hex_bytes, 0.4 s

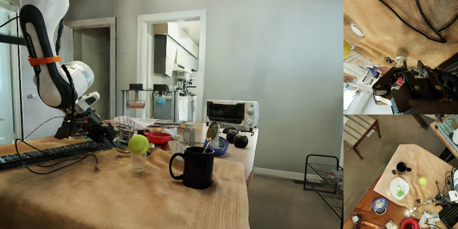R -214 206 778, 59 74 31, -74 35 58, 36. Camera 252, 0 10 99, 100 -4 0

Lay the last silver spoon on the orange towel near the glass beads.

6093D66816899606B0982
